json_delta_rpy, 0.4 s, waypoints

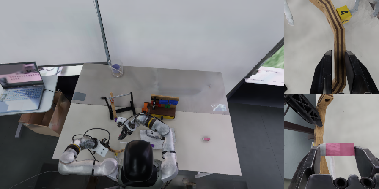R 211 124 105, -43 61 -67, 79 -10 -60, 42. L 146 201 76, 4 -54 -84, -83 45 -33, 14. Camera -90 -17 1136, 51 2 -86, 4 -100 0

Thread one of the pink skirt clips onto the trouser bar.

{"right": {"position": {"x": -7.8, "y": 15.4, "z": 8.8}, "rotation": {"roll": 1.4, "pitch": 1.5, "yaw": 2.1}, "grip": 0.00}, "left": {"position": {"x": 0.3, "y": -0.2, "z": 0.0}, "rotation": {"roll": 0.0, "pitch": -0.1, "yaw": 0.1}, "grip": 0.00}}
